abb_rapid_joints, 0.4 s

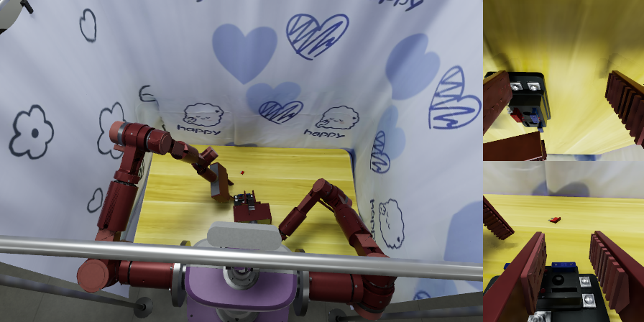R joints -35 95 126 99 -17 -113 -45, 417 -17 48, 96 16 -24, 16 -99 0, 31. L joints 157 -101 -101 -88 125 24 -63, 434 68 26, 7 -45 -89, 98 17 -1, 71. Camera -119 4 1270, 50 2 -86, 7 -100 2
T_ROB_R: MoveAbsJ [-35.3,95.1,125.6,98.9,-17.0,-112.9,-45.4], vmax, fine, tool0;
T_ROB_R: g_MoveTo 30.9;
T_ROB_L: MoveAbsJ [156.7,-100.7,-100.8,-88.1,125.1,23.5,-62.9], vmax, fine, tool0;
T_ROB_L: g_MoveTo 71.0;

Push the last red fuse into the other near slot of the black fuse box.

T_ROB_R: MoveAbsJ [-35.3,95.1,125.6,98.9,-17.1,-113.0,-45.4], vmax, fine, tool0;
T_ROB_R: g_MoveTo 31.6;
T_ROB_L: MoveAbsJ [157.4,-100.6,-99.4,-89.6,118.5,26.5,-55.6], vmax, fine, tool0;
T_ROB_L: g_MoveTo 70.0;
